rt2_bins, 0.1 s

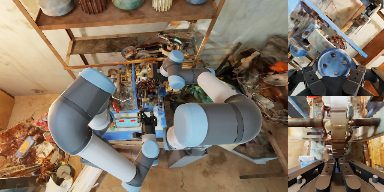R 356 -95 134, 0 34 -94, 100 0 0, 1. L 180 -30 170, 100 1 0, -1 68 73, 73. Camera -200 -5 1027, 48 -1 -88, -6 -100 -1

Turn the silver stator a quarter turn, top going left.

0 128 128 128 128 128 128 255 128 128 128 115 128 128 37
